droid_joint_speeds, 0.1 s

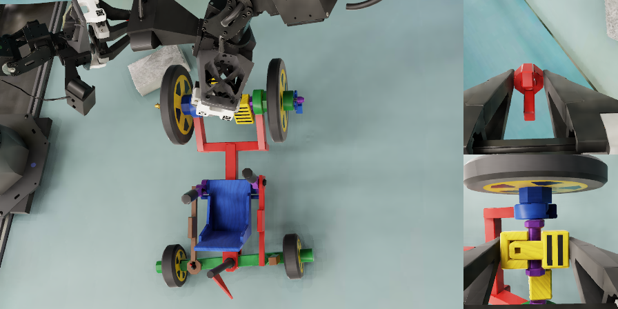R joints -11 9 11 16 43 -22, 61 13 156, -7 49 -87, 100 2 -7, 50. L joints 35 -12 65 2 -29 104, 211 168 136, 53 -74 -41, 0 49 -87, 21. Camera -244 -205 707, 34 29 -89, 10 -96 -27

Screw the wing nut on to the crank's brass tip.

[0.02, -0.03, -0.03, -0.03, 0.06, 0.05, 0.42, -0.13, 0.09, 0.27, 0.39, -0.74, -0.59, 0.86]
